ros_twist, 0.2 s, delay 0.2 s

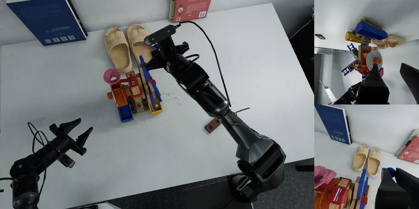R 481 -63 333, 80 20 -56, 29 -95 8, 19. L 309 230 191, 59 -63 -50, 74 68 1, 47. Camera 118 13 930, 29 -6 -96, -19 -98 0

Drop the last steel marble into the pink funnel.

right_twist: {linear: {x: -0.019, y: 0.137, z: 0.027}, angular: {x: 0.16, y: -0.10, z: 0.01}}
right_gripper: {position: 0.006}
left_twist: {linear: {x: 0.000, y: 0.000, z: 0.000}, angular: {x: 0.00, y: 0.00, z: 0.00}}
left_gripper: {position: 0.047}
